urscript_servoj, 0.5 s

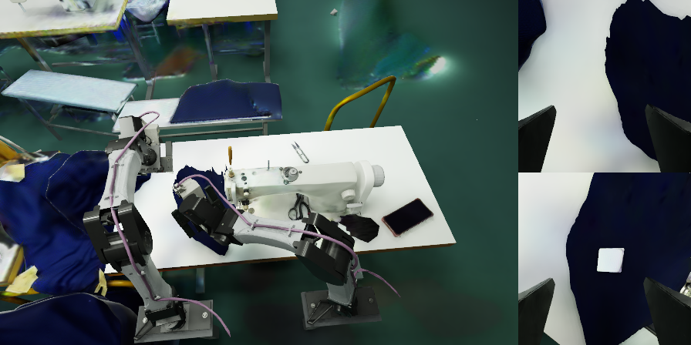R joints 62 108 76 -7 19 15, 282 173 133, 64 50 -59, 61 -79 -1, 87. L joints 9 110 99 -50 5 8, 444 310 160, 48 0 -88, 0 -100 1, 87. Camera -97 -8 949, 54 -3 -84, -8 -100 -2
servoj([1.0749, 1.8819, 1.3346, -0.1229, 0.3297, 0.2610]) # right
rq_move(1) # right
servoj([0.1539, 1.9234, 1.7267, -0.8802, 0.0794, 0.1334]) # left
rq_move(1) # left

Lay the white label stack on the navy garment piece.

servoj([1.0908, 1.8494, 1.3079, -0.1257, 0.3647, 0.2855]) # right
rq_move(0) # right
